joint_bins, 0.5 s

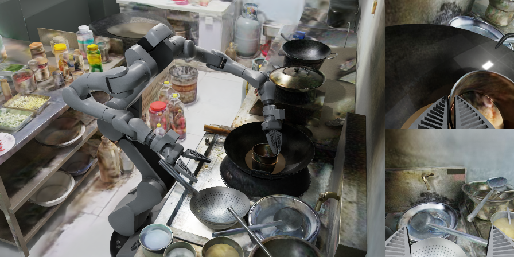R joints -127 3 8 -164 6 -17 5, 355 -258 266, 94 0 -34, -1 -100 -2, 119. L joints 36 62 24 -96 -49 39 -37, 562 205 109, 40 -62 -67, -68 -69 23, 8. Base. Camera 840 -1376 1310, -35 75 -56, 90 43 0

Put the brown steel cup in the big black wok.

128 128 128 128 128 128 128 253 132 116 134 165 132 92 102 41 128 128 128
